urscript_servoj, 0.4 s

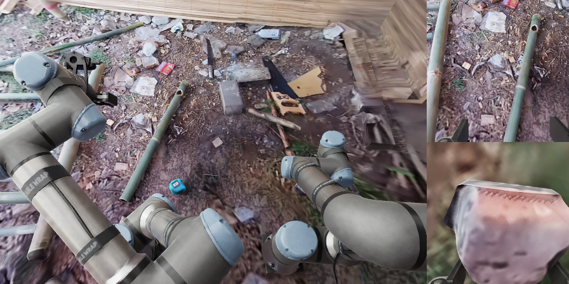R joints -95 -79 -144 -53 82 -62, 252 -480 56, -14 -13 -98, 84 -54 -4, 88. L joints -45 -52 -109 -85 69 43, 376 335 469, 51 1 -86, -4 -100 -3, 87. Camera -196 -3 1070, 57 -3 -82, -3 -100 1
servoj([-1.6660, -1.3847, -2.5216, -0.9336, 1.4267, -1.0900]) # right
rq_move(0) # right
servoj([-0.7902, -0.9095, -1.9074, -1.4886, 1.2116, 0.7449]) # left
rq_move(2) # left

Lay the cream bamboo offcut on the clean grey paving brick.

servoj([-1.6690, -1.2574, -2.4116, -1.1710, 1.4268, -1.0929]) # right
rq_move(87) # right
